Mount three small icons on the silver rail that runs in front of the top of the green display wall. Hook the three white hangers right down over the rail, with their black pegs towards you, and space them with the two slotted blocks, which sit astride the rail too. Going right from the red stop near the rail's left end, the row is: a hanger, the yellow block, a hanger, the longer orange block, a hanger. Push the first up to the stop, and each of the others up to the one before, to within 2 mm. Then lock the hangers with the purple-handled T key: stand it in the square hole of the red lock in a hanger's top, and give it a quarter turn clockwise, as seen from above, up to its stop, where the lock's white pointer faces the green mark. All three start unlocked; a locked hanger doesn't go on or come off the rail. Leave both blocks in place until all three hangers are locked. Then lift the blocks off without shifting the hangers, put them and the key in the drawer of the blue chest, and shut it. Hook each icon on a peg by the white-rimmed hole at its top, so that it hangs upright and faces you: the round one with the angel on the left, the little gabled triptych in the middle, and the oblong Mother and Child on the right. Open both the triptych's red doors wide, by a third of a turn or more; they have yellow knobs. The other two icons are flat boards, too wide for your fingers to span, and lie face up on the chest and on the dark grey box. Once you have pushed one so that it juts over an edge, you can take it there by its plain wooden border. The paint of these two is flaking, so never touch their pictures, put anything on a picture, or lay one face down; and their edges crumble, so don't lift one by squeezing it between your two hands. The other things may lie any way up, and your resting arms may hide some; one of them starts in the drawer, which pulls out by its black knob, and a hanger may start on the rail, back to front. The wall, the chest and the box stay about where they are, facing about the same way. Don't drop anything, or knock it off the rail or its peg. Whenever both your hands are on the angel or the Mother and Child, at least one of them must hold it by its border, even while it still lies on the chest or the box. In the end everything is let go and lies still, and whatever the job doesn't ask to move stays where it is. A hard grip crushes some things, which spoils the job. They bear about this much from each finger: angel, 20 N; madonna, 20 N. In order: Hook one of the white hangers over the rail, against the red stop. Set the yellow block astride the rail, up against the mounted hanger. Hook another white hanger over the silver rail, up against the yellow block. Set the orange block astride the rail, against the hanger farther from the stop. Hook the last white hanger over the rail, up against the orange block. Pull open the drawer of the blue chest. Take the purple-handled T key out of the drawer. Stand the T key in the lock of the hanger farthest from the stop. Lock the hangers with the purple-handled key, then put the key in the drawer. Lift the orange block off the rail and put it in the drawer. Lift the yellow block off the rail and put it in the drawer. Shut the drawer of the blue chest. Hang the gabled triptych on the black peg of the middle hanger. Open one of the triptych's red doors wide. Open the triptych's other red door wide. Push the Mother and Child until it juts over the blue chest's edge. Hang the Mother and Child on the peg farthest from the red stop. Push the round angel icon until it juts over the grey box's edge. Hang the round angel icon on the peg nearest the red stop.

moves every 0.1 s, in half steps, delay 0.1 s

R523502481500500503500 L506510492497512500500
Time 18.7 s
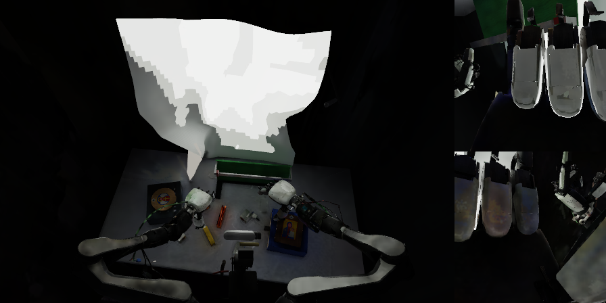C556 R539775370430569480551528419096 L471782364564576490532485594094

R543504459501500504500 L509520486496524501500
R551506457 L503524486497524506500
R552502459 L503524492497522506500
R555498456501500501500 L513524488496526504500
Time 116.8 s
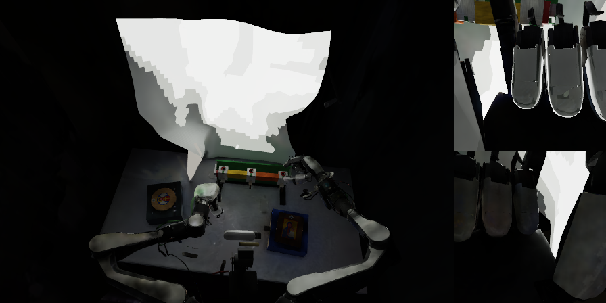C556 R559762402400499509491505401043 L488771367580559511486500599027

L557556487499516499500
L558556486500514497500
L556554486500514497500
L558556483499514499500
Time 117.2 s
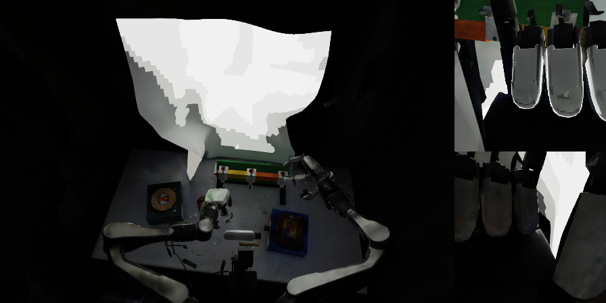C556 R559762402400499509491505401043 L498780365582557504495500600027

L560556487499514499500
L558554486499514496500
L560554484499514496500
L560556484499514496500
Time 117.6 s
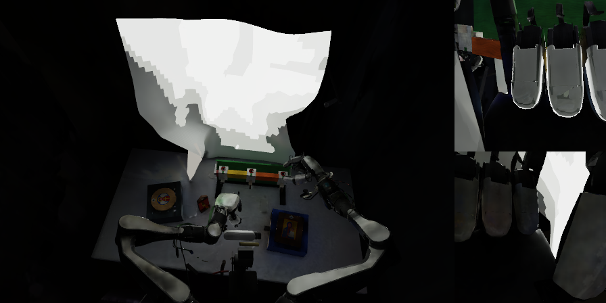C556 R559762402400499509491505401043 L507788364584555498502499600027

L560552484499512496500
L557552484500512497500
L553546486500510497500
L546540487499508499500
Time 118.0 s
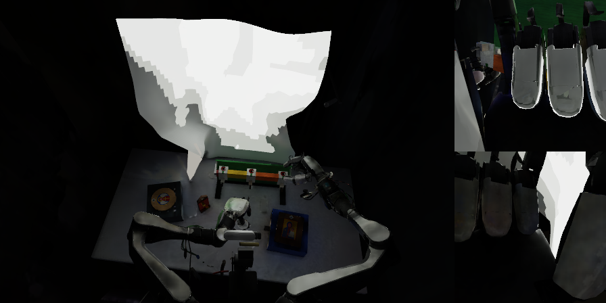C556 R559762402400499509491505401043 L517797362585553492510499600027

L537532490499508499500
L531526492500506497500
L524522494
L519518493499504499500
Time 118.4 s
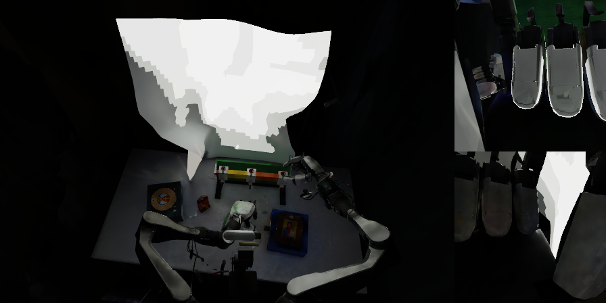C556 R559762402400499509491505401043 L525803360585551488514499599027

L519514493
L516514496
L516512496
L514512495500502500500
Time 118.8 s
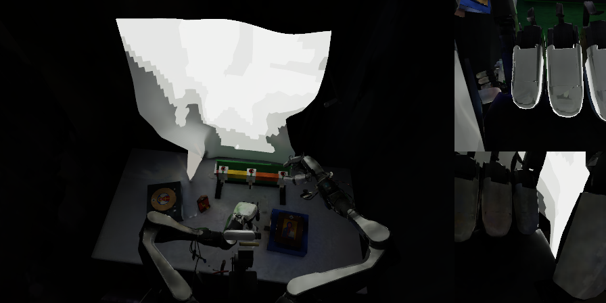C556 R559762402400499509491505401043 L528806359585551487516499599027

L513510496
L509508497
L504504499
hold
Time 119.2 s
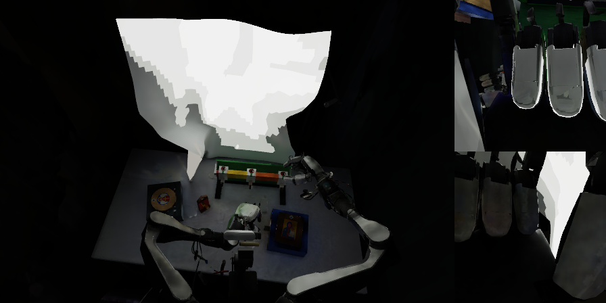C556 R559762402400499509491505401043 L529807359585551486517499599027

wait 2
L514510498499502499500
L526516495
L530518491
L521512491
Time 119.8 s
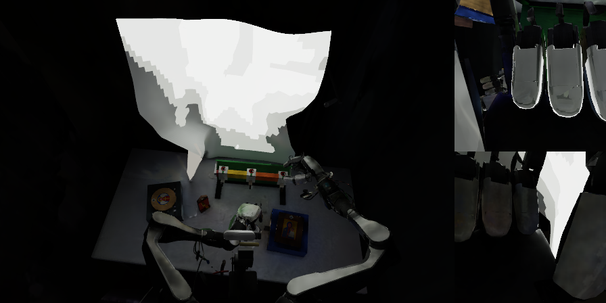C556 R559762402400499509491505401043 L532809359585550486517499599027

L517510495
L514510498
L514510498
L516508496
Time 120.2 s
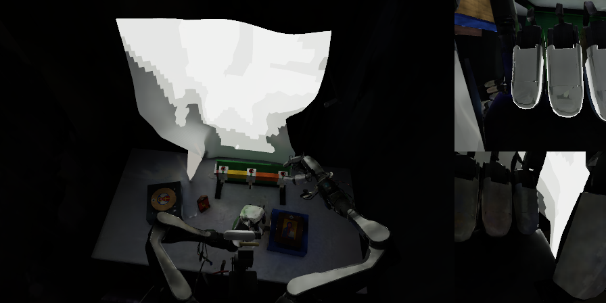C556 R559762402400499509491505401043 L535811358585550485517499598027

L516508496
L516508496
L513508496
L506504497500500500471
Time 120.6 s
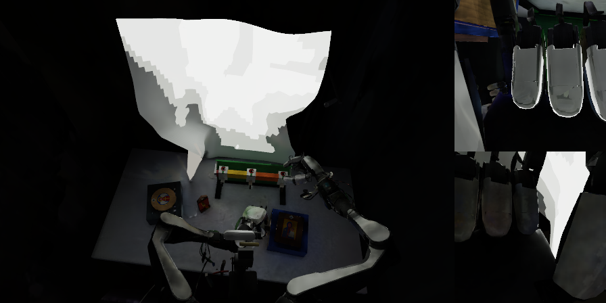C556 R559762402400499509491505401043 L537812357585550485518499598027

L501502499501500501471
L500500500501500501483
L501500501500500500488
L501500501501500499488
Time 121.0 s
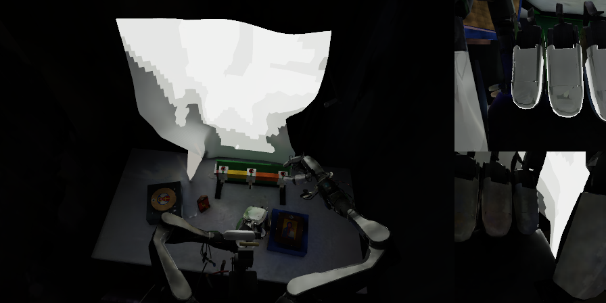C556 R559762402400499509491505401043 L538813357585550485518500598016

L500500500501500499488
hold
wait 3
L470500506
L442500511
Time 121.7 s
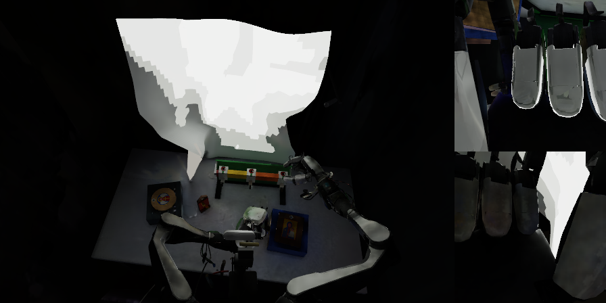C556 R559762402400499509491505401043 L538813357586549485518499598016

L445502511
L437502513
L429500515
L440502513
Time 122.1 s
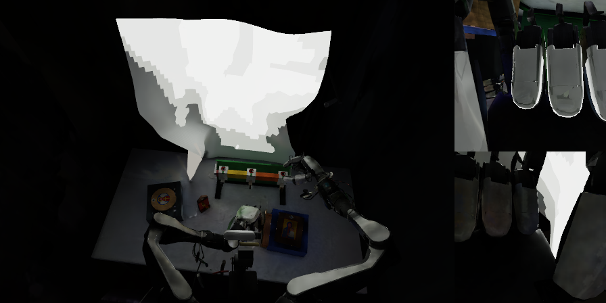C556 R559762402400499509491505401043 L529813359586549485518498598016

L442502511
L443500510
L440502513
L459502509
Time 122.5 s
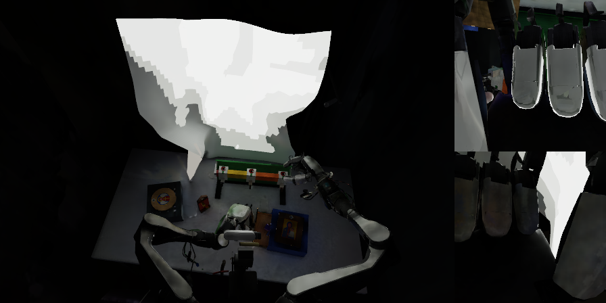C556 R559762402400499509491505401043 L520813361586549485518498598016

L464502506
L467500506
L466500505
L470500506
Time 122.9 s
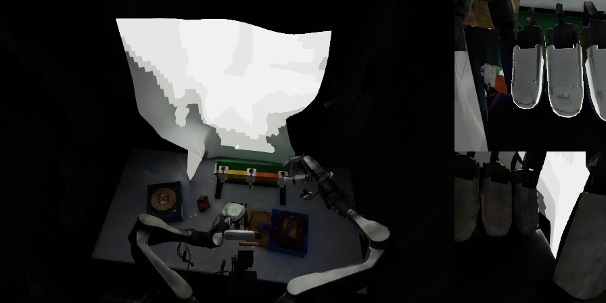C556 R559762402400499509491505401043 L514813362586549485518498598016

L474500505
L474502505
L476500504
L476500504
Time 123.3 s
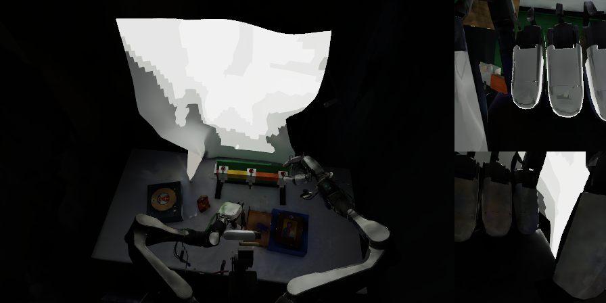C556 R559762402400499509491505401043 L511813362586549485518498598016

L480502502
L486502502
L492502500
L494500500
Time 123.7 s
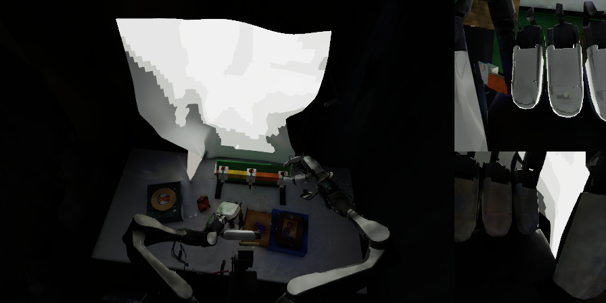C556 R559762402400499509491505401043 L509813363586549485518498598016

L494500500
L494500500
L496500501
hold
hold
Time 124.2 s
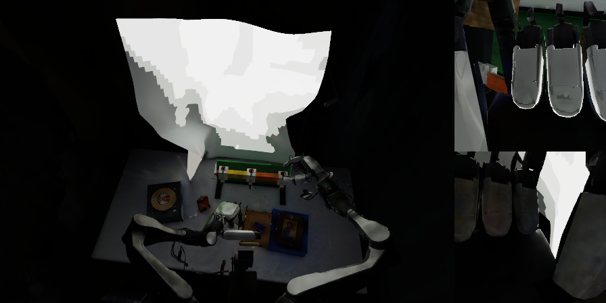C556 R559762402400499509491505401043 L508813363586549485518498598016

hold
L500500500500500500518
L500500500500500500518
L500500500500500500514
L503500500500500500509
L504500499500500500506
